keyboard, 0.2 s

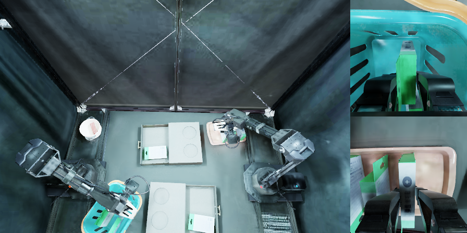R 300 1083 445, 2 100 -1, -99 2 -11, 17. L -224 1050 38, 0 100 0, 87 0 -50, 16. Camera 1138, 1 90 45, 100 -1 0

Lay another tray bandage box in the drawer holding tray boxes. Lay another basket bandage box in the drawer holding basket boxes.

R> d1 r16 s1 x6 L> a1 r29 w1 x6
